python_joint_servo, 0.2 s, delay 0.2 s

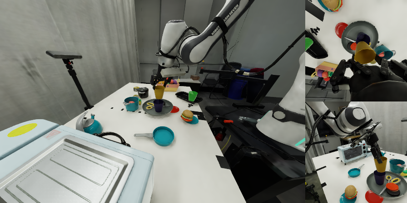R joints -28 14 8 -125 -30 152 67, 576 -235 192, 18 -28 -94, 88 48 2, 79. Camera 579 334 399, 6 -87 -49, -100 -7 0
arm.servo_j([-0.492, 0.252, 0.139, -2.174, -0.530, 2.660, 1.177])
arm.gripper.move(0.079)

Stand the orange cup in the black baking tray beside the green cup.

arm.servo_j([-0.621, 0.175, 0.084, -2.288, -0.475, 2.677, 1.126])
arm.gripper.move(0.039)
